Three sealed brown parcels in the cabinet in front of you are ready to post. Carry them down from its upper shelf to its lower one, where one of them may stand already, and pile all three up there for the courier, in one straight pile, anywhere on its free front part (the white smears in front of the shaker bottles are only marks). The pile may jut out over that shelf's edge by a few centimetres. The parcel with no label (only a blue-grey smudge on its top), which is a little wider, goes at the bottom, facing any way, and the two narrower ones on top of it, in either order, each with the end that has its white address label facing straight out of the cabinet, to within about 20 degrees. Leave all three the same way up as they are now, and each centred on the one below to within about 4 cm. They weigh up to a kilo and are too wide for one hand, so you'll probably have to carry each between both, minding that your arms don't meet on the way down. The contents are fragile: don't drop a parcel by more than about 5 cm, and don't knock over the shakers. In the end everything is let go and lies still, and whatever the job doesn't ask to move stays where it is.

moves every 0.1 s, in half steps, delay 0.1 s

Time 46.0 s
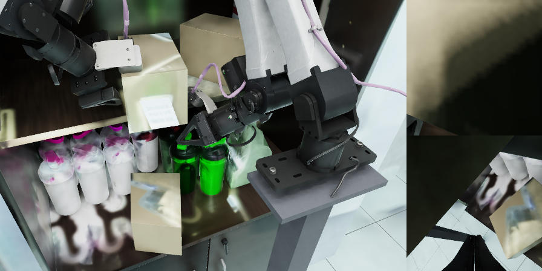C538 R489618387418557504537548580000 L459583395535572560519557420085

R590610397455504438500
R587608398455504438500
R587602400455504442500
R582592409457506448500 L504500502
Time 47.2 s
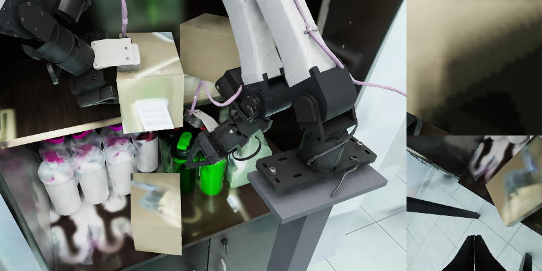C538 R495629378432573496542544579000 L458583395534572561520558421085

R606582396469486431500
R598568412471492441500
R608570406472486435500
R605562418472494439500
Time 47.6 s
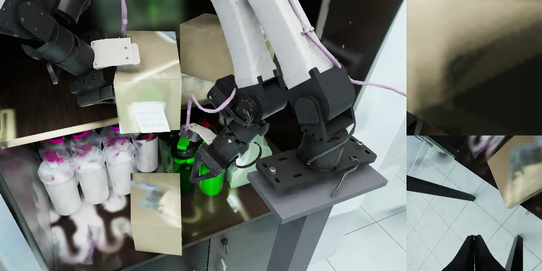C538 R498634372442581489540539583000 L458583396534572561520558421085

R615562409472488433500
R611554418473494440500
R622554410474486434500
R615548420476492439500
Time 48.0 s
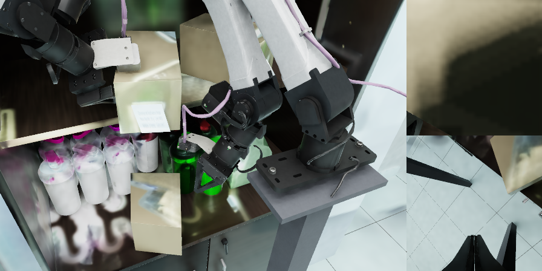C538 R501638367453587484536535587000 L458583396534572561520558421085

R622546415477484433500
R632546411480480428500
R626540419480484432500
R636534422480482430500
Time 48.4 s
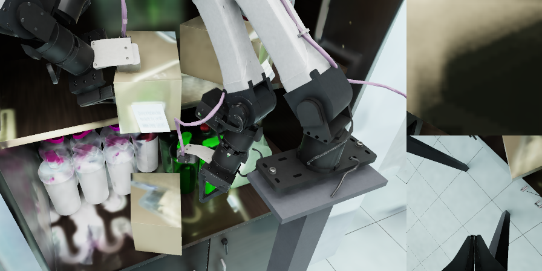C538 R504641363464591481529531591000 L458583396534572561520558421085

R630528434480490437500
R636526431482482431500
R639522430486474429500
R633518433486480433500
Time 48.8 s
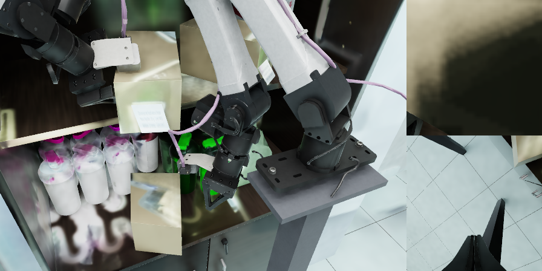C538 R507643360475595479522527594000 L458583396534572561520558421085

R641512439487478431500
R642506447490472429500 L501502498
R643500449494464426500
R638492454497458428500
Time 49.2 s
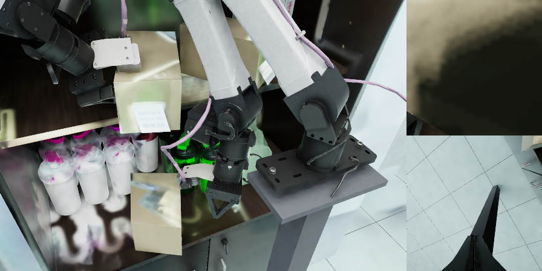C538 R512645355492597478506522597000 L458583396534572561520558421085

R637484465501458429500
R627476477506458434500
R618470486509456436500
R598464495513454442500
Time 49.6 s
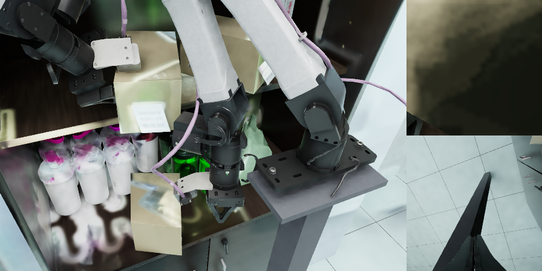C538 R512642354503599485484516598000 L458583396534572561520558421085

R586462502516456448500 L502502496
R572454508518458453500 L500502496
R560450514522460460500
R576464513517472457500
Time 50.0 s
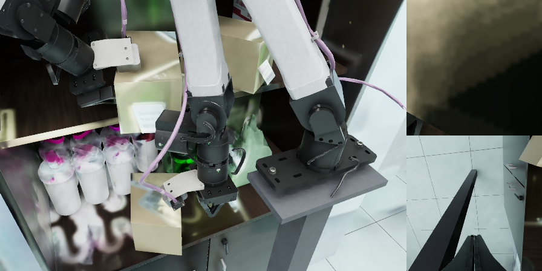C538 R505637354502600494464506593000 L458583396534571561520558421085

R576464513517478460500
R575462514517482461500
R564456515518482467500
R549448522518486473500
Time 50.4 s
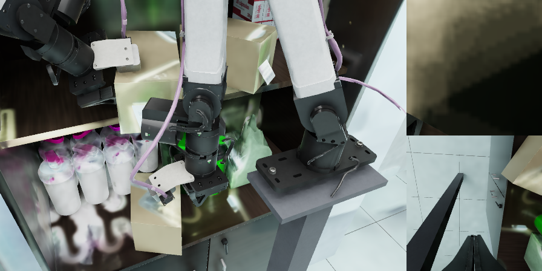C538 R496628355494600501451496587000 L458583395535571561520558421085

R552448525517490475500
R554446526517494475500
R569466523513498469500
R574466527510504469500
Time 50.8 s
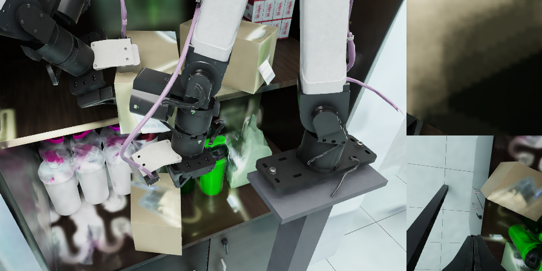C538 R489617357482598505448486584000 L458583395535571561520558421085

R576462531510508471500
R570448534509512478500
R573466529506512474500
R581470530503516475500
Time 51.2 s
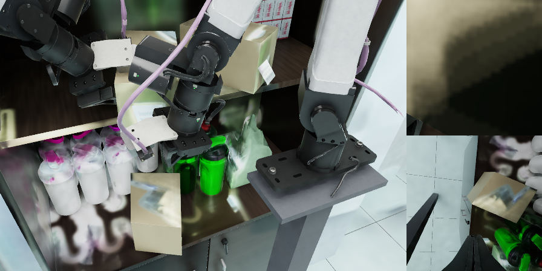C538 R485605361471595508450477584000 L458583395535572561520557421085

R592472531498522477500
R592470531495524478500
R596474531491530482500 L499496502
R604486528485536481500 L497496501
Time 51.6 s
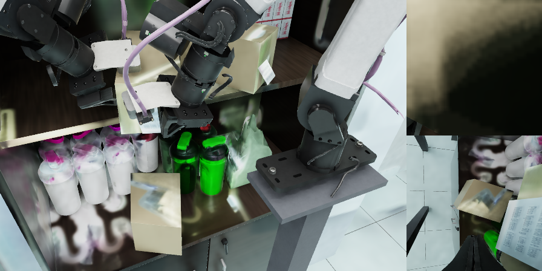C538 R485594367460591511460472587000 L458583395535572560520557420085

R606496534482544482500 L497496501
R608512526476548481500 L496496503
R606534520470550479500 L496496503
R603548517466552479500 L496496503
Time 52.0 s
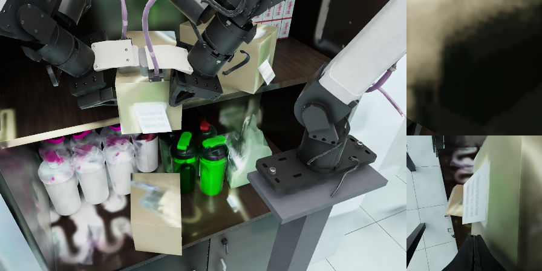C538 R489584377450585517481470594000 L458583395535572560520557420085

R591548518466554483500 L497496501
R581546526467556486500 L497498501
R569546531467558491500 L496498500500500504500
R559544538469558496500 L496500500
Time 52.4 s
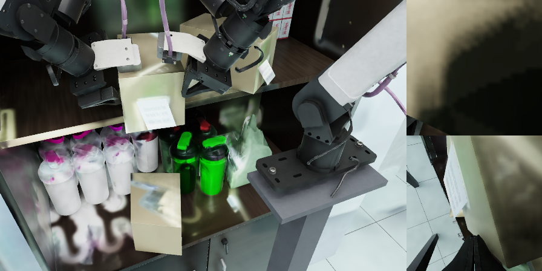C538 R493583383447583518502480598000 L458583395535572560521557420085

R549544542468556502500
R538542545468554507500 L498496504
R529538550467552513500 L498496504
R521534553469550518500 L498496504
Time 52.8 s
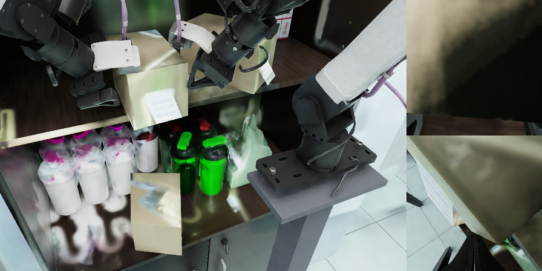C538 R495584391441578522524491597000 L458583394534573560520557420085

R513530551470544521500 L501496503
R509524546472538520500 L504496502
R507520541476534517500 L504496502
R509524522478526509500 L506492505
